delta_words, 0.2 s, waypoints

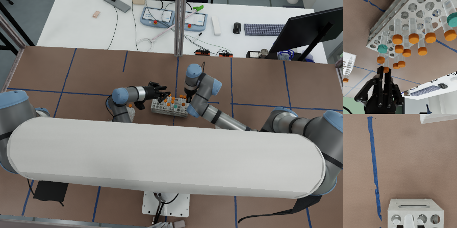R 111 1254 673, -2 100 -2, -17 -2 -99, 21. L -27 1122 660, 72 55 42, -50 0 86, 36. Camera 1394, 0 91 42, 100 0 0

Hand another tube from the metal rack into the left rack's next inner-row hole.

R left 3 up 26 away 1 tipaway 0 close 21 L right 0 open 1
